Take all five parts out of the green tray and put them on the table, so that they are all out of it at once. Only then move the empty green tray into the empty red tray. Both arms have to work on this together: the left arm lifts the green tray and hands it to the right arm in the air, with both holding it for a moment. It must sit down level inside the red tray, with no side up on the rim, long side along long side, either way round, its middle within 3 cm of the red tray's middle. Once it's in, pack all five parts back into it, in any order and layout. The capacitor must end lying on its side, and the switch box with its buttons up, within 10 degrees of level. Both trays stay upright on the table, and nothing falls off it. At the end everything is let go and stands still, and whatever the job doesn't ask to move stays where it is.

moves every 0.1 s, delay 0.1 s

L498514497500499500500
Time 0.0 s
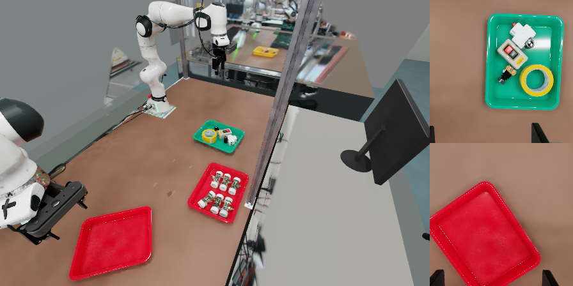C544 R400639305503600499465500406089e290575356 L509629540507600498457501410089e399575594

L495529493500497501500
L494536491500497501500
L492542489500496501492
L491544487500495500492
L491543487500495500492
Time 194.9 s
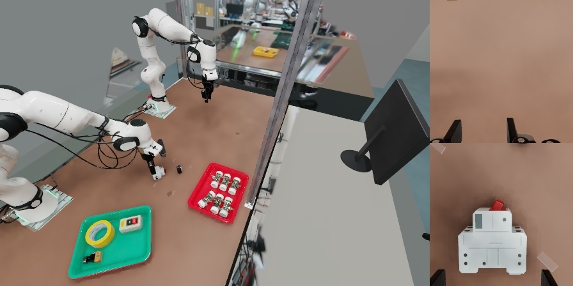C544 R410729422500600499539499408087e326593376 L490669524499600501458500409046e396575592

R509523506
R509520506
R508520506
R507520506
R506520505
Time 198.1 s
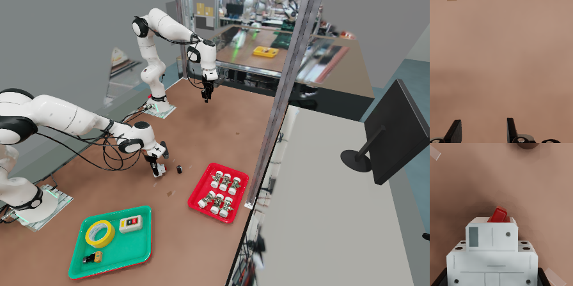C544 R413734424500600498539499408077e330597378 L490669524499600501458500409046e396575592

R491448467502528500490
R489470458502527500490
R487487452501526500490
R486495449502525500490
R487497450502524500490
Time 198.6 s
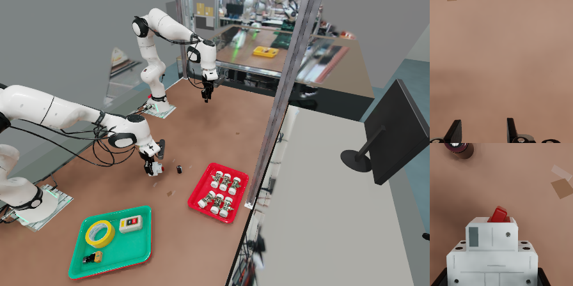C544 R414716411500600498510498401077e320588373 L490669524499600501458500409046e396575592

R488495452502524499490
R490493454503524498490
R491492455503524497490
R491492455503524497490
R491492454502524497490
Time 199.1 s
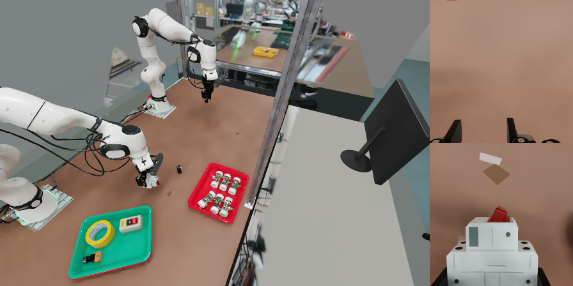C544 R413716392497600497484497401077e317585368 L490669524499600501458500409046e396575592

R491492455502524497490
R491492455503524497490
R492493456503524497490
R492493455503524497490
R492493456502524496490
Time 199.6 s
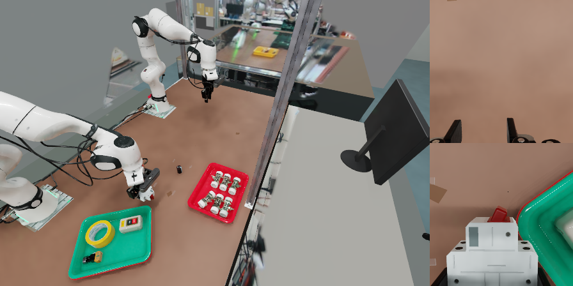C544 R412715375497600497462496408077e315584365 L490669524499600501458500409046e396575592

R493493456502524496490
R493493457502524496490
R493492457503524496490
R493492457503524496490
R493493456502524497490
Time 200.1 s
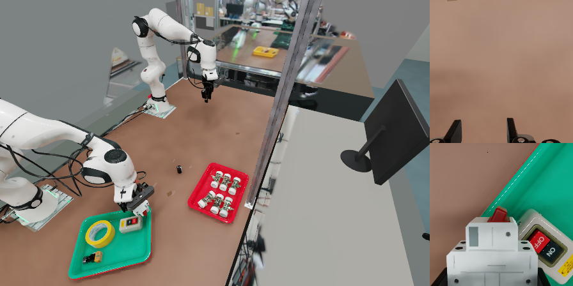C544 R412714355497600498437496422077e313583360 L490669524499600501458500409046e396575592

R493493457502524497490
R494493457502524497490
R495493458502524497490
R497496458502526496490
R499500458502527496490
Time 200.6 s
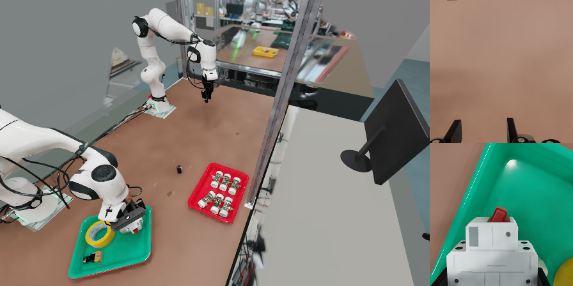C544 R410714337497600498419496441077e313583357 L490669524499600501458500409046e396575592

R501513465502529497490
R503525472501529497490
R505537483501524497490
R507543492501517497490
R506541497501512497490
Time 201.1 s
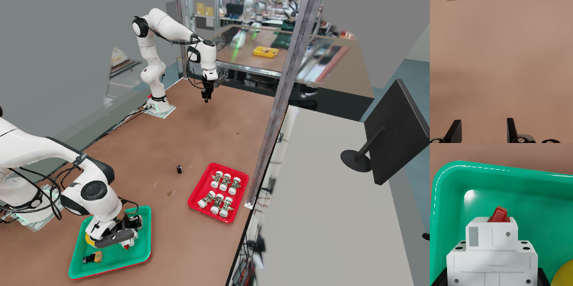C544 R408719325497600499406497466077e315585354 L490669524499600501458500409046e396575592

R505534498501510497490
R505522498501508497490
R505515499501507497490
R505512499501506497490
R505511499501505497490
